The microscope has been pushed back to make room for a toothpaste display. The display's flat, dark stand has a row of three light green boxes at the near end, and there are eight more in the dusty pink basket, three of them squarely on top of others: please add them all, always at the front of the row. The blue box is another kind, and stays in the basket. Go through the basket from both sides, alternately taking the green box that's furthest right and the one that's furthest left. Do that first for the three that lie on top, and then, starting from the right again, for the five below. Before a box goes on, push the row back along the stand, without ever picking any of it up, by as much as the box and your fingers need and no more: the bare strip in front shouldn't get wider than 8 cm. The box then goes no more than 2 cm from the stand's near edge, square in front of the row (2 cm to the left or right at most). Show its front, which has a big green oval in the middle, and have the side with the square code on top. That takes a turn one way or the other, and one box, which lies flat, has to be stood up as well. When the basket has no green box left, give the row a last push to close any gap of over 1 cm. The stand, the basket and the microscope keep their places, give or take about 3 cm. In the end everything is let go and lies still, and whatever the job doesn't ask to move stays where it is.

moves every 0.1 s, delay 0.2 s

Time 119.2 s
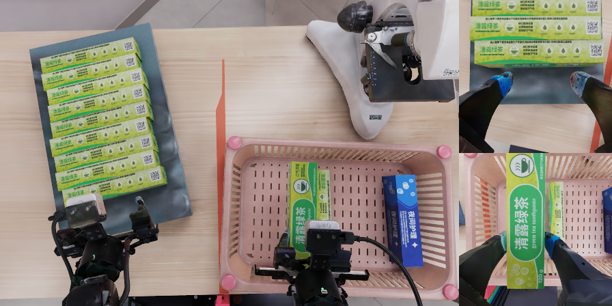C582 R529643235502584554600500496041e546605155 L446649247487577562597499523079e443610162

L497499499e504500497
hold
hold
hold
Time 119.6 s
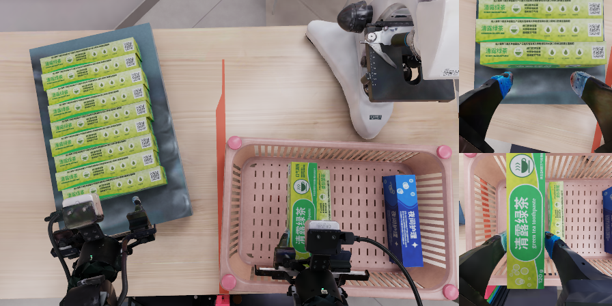C582 R529643235502584554600500496041e546605155 L445648247485577562597500523079e443610161

hold
hold
hold
R496499502502501502490 L502497500498501498476
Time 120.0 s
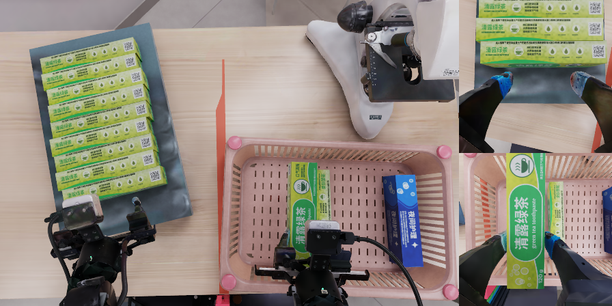C582 R529643235502584554600500496041e546605155 L445648247485577562597500523079e443610161

R492498505503502504490 L505494501496503497476
R485497509505503510490 L511485505493507495486
R479497513508503514490 L514477510491510494500
R479496514509504515490 L516469517494513495500
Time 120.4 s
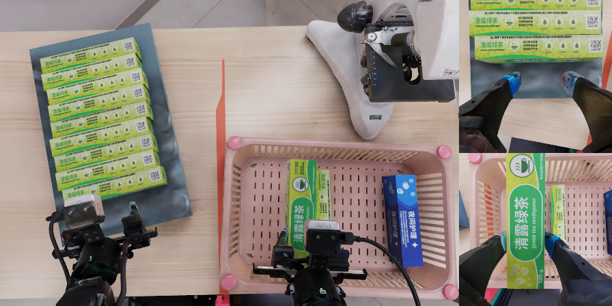C582 R527643236500582557600504495041e544605155 L447648246490582557598497521057e443610163

R479496513509504515490 L517467520497514495500
R485498508505502510490e502501502 L512476516499510497500
R485498508505502509490e505501504 L512477517501510498500
R482497511507502511490 L517476518501513498500e485492531
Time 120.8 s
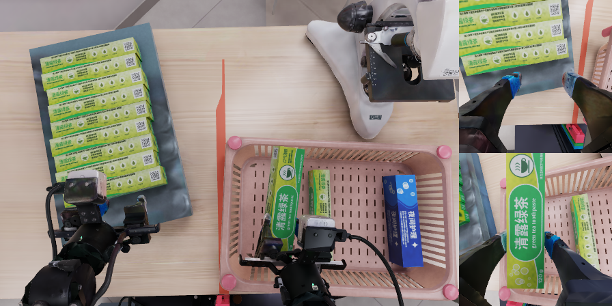C582 R518640241487573567596525491041e540605154 L453638250506587549599490505056e439610175

R482496511507501510490 L514478519502511498500e482490528
R482496511506501510490 L512480518502512500500
R479495513508502513490e499503506 L517480519502514499500
R482495511507502511490e504503507 L515481518503512499500
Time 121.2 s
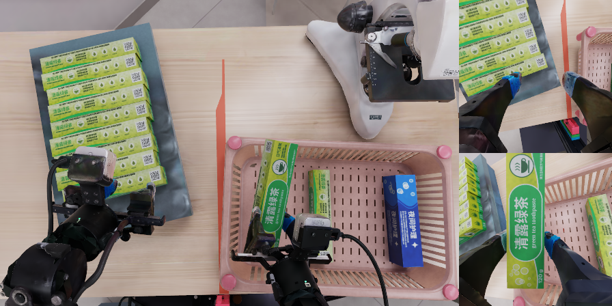C582 R513640245480565573592538491041e539606154 L460630256518586548598486488056e435608185

R481497511506501510490 L517483518501512499500e489484529
R478495514508502513490 L524483518499516499500e489480534
R482495511506501510490 L512486516501510501500
R481495510507502511490e502504510 L514489514499509499500
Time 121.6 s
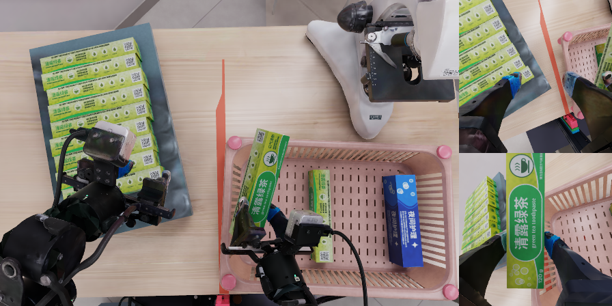C582 R506638249474553581584554492041e538607156 L468623262530585544593483469056e433605195

R477493515510503515490e502505513 L522491511495513497500
R473494515510501515490 L527489512493515495500e503479532
R476495514508501513490 L523491510492512495500e500477528
R481496510506501510490 L512496508494507499500
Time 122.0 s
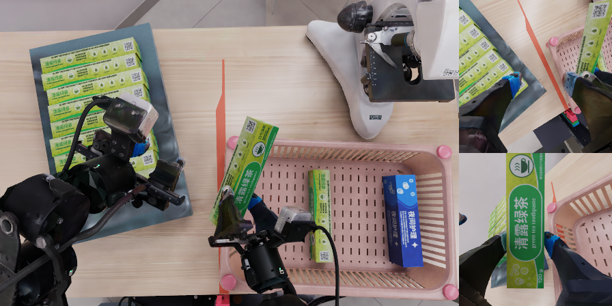C582 R499635254469538587572569495041e536608159 L476619267540585535586478454056e434600205

R484496509506501508490e505504515 L508498506495505498500
R486496508505501508490e509504516 L512499501494506497500
R486496507505499505490 L510500501494504497500e497486511
R489497505504499505490 L508499502496503498500e494484510
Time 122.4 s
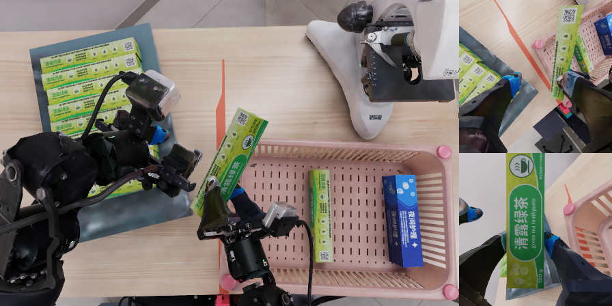C582 R493634258468526591561579499041e533609163 L482618269547585522579470447056e435594212

R490497505503500505490 L501500504497502500500
R492497504502500504490e508502512 L500499503
R491496504503499504490e510502514 L502499502497501499500
R491496504504498502490 L506499500496503498500e498488508
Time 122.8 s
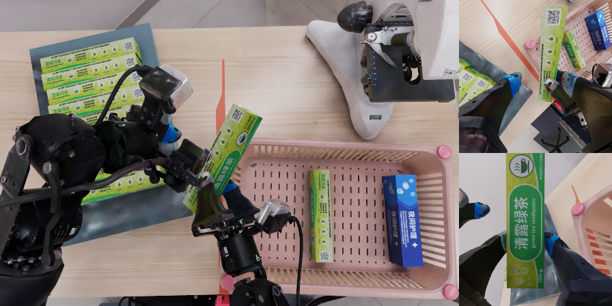C582 R490634260468520593556583501041e533610166 L485618269551584515575464445056e435590215

R491497504503499504490 L506499501496503498500e497487508
R493497503502500503490 L499500503
R495497502e503501506 L496500504
R496497501e505501506 L498500502
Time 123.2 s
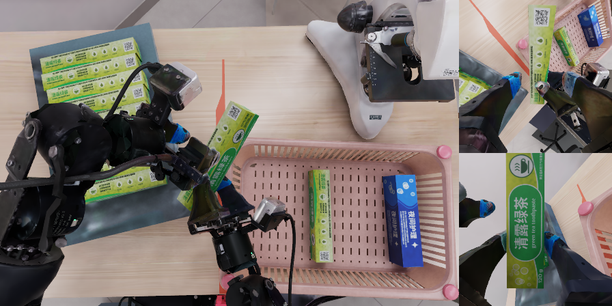C582 R488633261468516593552585503041e535611169 L488617268554583508572459444056e435588217

R497498501 L498500502
R498499501 L498499502
R498499501 L498499502
R498499500 L498499501
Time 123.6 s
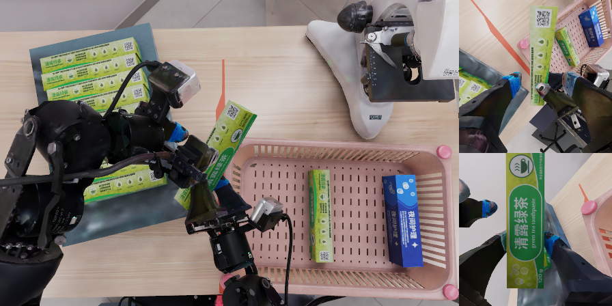C582 R488633261468515593551586504041e535611170 L488617269554584508572459444056e435587218

hold
hold
hold
hold
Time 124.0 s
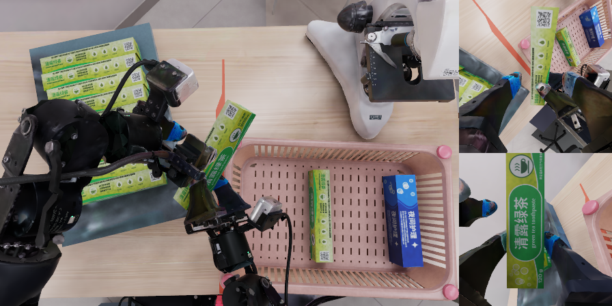C582 R487633261467515593551586504041e535611171 L487617269554584509572459444056e435587218

L503503502501500500500
L507506503502501500500
L511513504502503501500
Re508500506 L515517504501504501500
Re510500508 L514519502
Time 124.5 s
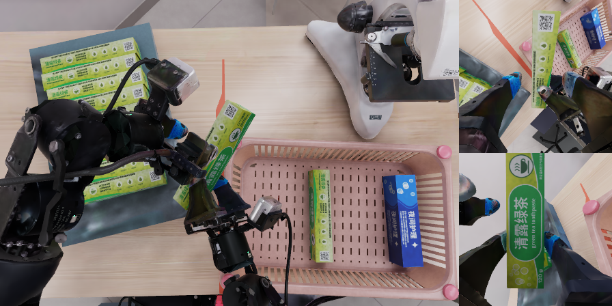C582 R487633261467515593551586504041e536611171 L488619270554584510572460443056e435587218

L513517501
L510514500
L508512499
L505508498500500500460
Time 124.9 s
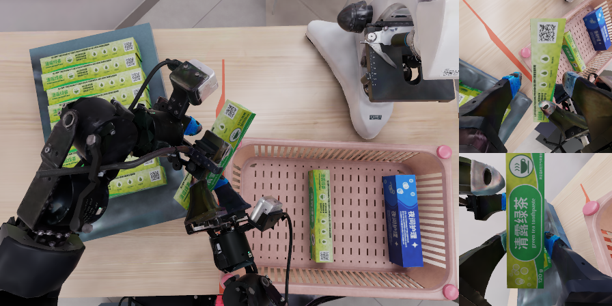C582 R487632261467515593551586505041e538611172 L493624272554584510571462441056e439588219

Re506500504 L503505498500500500460
Re505500504 L502504497499501500460
L500503499500500500473
L500502499500500501474
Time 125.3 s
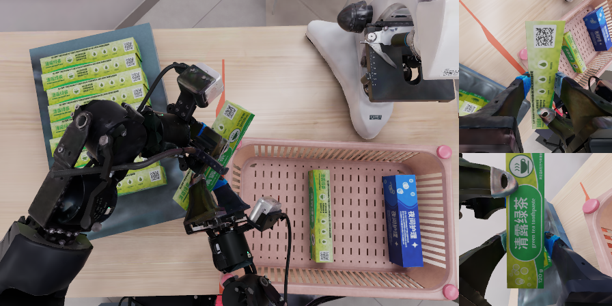C582 R487633261467515593551586504041e538611173 L494626272554583510571461441027e440589219

L500502499500500501474
L500503499500500501474
L500502499
L499502499
R500498501500500500522
